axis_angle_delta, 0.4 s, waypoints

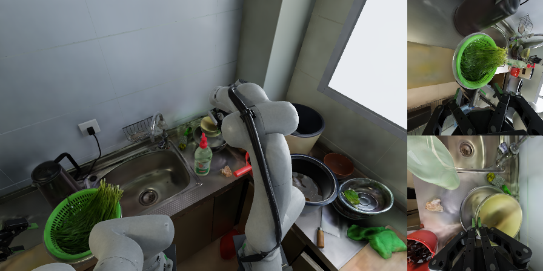R 604 -159 172, 8 31 -95, 87 44 21, 9. L 84 620 245, 40 -45 -80, 53 -59 61, 88. Camera -316 56 1079, 70 -10 -71, -14 -99 0

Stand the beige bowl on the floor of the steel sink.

right position: 0.5 14.1 4.5; rotation: 0.03 -0.03 -1.00 22.3; gripper: 0.0
